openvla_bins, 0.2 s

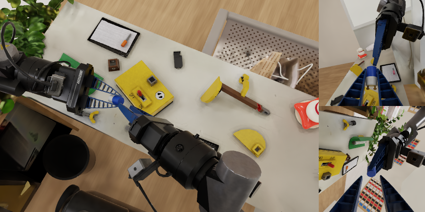R -72 4 554, -68 -49 56, -56 -15 -81, 36. L -106 -15 576, 96 28 -9, -28 96 1, 21. Camera 758, 0 -29 -96

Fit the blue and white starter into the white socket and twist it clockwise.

126 129 128 128 128 127 89 128 128 128 128 128 128 0
